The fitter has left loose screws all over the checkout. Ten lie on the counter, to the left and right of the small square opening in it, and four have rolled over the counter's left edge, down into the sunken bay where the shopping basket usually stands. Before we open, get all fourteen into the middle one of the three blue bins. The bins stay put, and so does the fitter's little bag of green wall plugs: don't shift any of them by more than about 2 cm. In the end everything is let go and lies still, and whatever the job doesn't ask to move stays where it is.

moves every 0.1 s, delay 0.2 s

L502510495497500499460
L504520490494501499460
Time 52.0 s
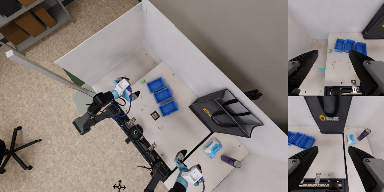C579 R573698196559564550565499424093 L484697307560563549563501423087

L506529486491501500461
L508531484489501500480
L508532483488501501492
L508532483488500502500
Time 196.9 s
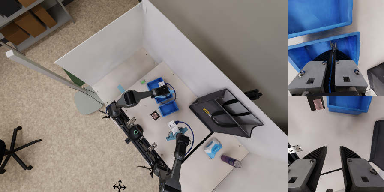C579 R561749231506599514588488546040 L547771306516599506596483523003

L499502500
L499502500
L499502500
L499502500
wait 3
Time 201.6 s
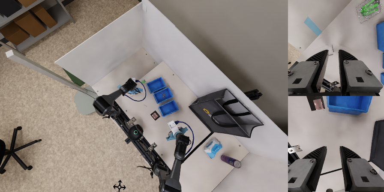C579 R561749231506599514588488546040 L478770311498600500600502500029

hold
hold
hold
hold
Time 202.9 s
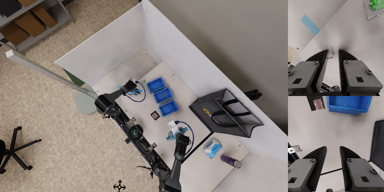C579 R561749231506599514588488546040 L477776311498600499600502500027

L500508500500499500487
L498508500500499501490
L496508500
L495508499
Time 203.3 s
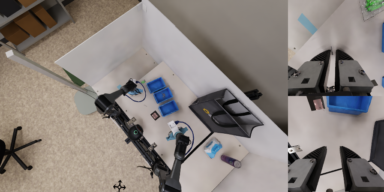C579 R561749231506599514588488546040 L479776311501600499600499502011

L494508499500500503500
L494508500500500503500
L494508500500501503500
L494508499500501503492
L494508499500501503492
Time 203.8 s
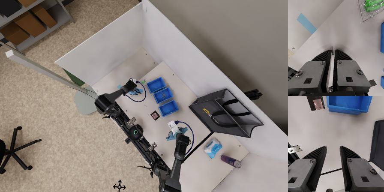C579 R561749231506599514588488546040 L480776311502600499600498502006

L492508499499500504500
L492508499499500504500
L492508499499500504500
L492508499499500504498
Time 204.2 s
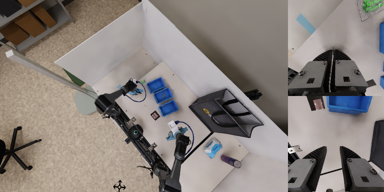C579 R561749231506599514588488546040 L480776310501600499600499502003

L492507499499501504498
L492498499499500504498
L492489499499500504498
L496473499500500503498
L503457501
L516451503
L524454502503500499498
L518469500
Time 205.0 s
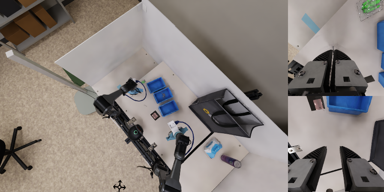C579 R561749231506599514588488546040 L481767310499600498600501502003

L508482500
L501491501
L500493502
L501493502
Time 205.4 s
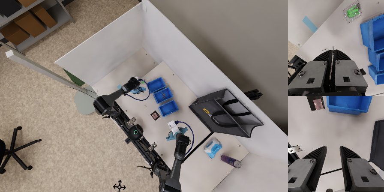C579 R561749231506599514588488546040 L485761310499600498600501502003

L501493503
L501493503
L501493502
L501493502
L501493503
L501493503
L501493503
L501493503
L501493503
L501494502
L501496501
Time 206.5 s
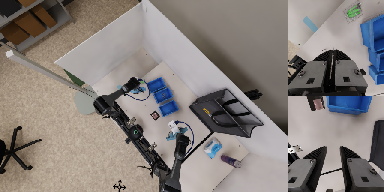C579 R561749231506599514588488546040 L485760310499600499600501502003

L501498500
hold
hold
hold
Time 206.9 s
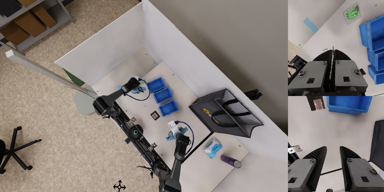C579 R561749231506599514588488546040 L485760310499600500600501502003

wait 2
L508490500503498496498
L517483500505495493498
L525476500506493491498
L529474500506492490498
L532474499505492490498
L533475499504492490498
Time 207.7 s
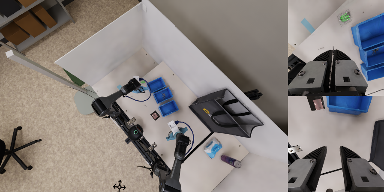C579 R561749231506599514588488546040 L493752310509599507599491509003

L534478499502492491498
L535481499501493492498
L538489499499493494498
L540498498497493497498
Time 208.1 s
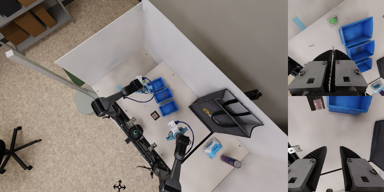C579 R561749231506599514588488546040 L503744310518598512597480515003

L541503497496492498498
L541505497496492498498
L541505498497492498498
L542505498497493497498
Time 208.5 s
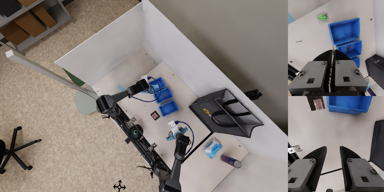C579 R561749231506599514588488546040 L518743309521597511594477525003

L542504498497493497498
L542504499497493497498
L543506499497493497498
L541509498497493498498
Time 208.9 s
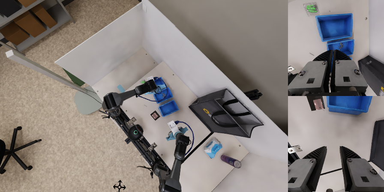C579 R561749231506599514588488546040 L530743309524597511591474532003

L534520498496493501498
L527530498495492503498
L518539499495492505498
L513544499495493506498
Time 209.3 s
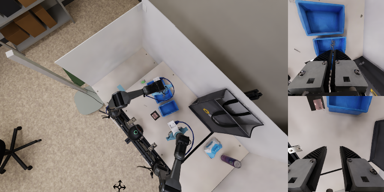C579 R561749231506599514588488546040 L543747308524597509588474540003

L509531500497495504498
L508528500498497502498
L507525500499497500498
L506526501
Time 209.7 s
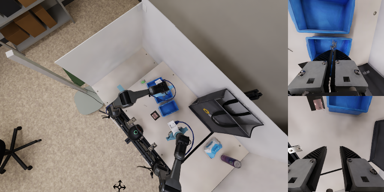C579 R561749231506599514588488546040 L545758308517598507586482547003

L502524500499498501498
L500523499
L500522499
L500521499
